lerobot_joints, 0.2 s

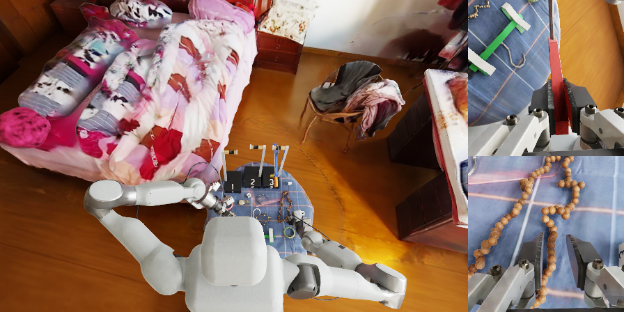R joints -76 17 -8 109 66 0 21, 399 -319 23, 69 14 -71, 19 -98 0, 25. L joints -56 -44 105 -121 -135 39 9, 252 -9 272, -31 -63 -71, -51 -52 68, 10. Camera -100 -13 1442, 53 2 -84, 2 -100 -1
{"right_j1.pos": -76.2, "right_j2.pos": 17.1, "right_j3.pos": -7.8, "right_j4.pos": 109.3, "right_j5.pos": 66.4, "right_j6.pos": -0.2, "right_j7.pos": 20.6, "right_grip.pos": 25, "left_j1.pos": -55.6, "left_j2.pos": -43.9, "left_j3.pos": 105.3, "left_j4.pos": -121.2, "left_j5.pos": -134.8, "left_j6.pos": 38.6, "left_j7.pos": 9.5, "left_grip.pos": 10}

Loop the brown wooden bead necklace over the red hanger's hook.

{"right_j1.pos": -75.7, "right_j2.pos": 18.3, "right_j3.pos": -8.3, "right_j4.pos": 108.2, "right_j5.pos": 65.5, "right_j6.pos": -0.5, "right_j7.pos": 20.2, "right_grip.pos": 25, "left_j1.pos": -55.6, "left_j2.pos": -43.9, "left_j3.pos": 105.3, "left_j4.pos": -121.2, "left_j5.pos": -134.8, "left_j6.pos": 38.6, "left_j7.pos": 9.5, "left_grip.pos": 0}
